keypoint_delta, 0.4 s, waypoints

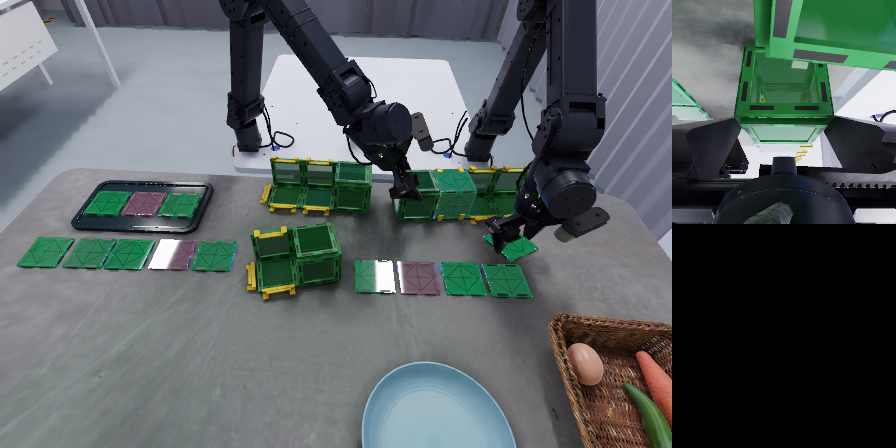R 170 482 574, 66 75 4, -6 1 100, 81. L 355 524 448, 1 100 -7, 91 2 42, 70. Camera 560, 1 73 69, 100 -1 0

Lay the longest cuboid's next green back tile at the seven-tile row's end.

R500500500498500531502500470 L532499462459500532544503492
